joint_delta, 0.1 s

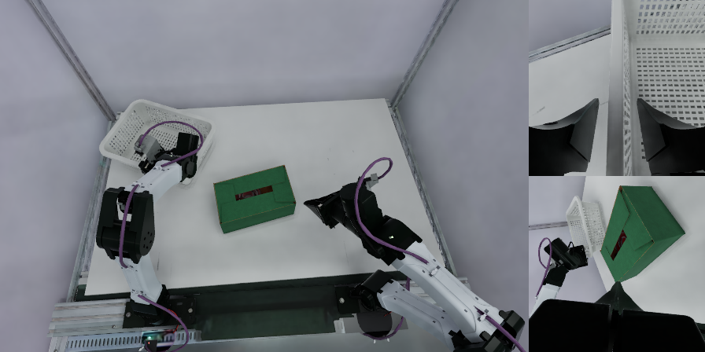R joints 34 48 44 -31 7 85, 235 -133 206, 73 35 -59, -45 -40 -80, 0. L joints -13 110 74 -26 -69 -63, 431 358 107, 37 87 -32, 92 -39 1, 53. Camera -85 13 959, 48 -3 -88, -6 -100 0

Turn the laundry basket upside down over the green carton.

R481511528499462579500 L498503501496504498501
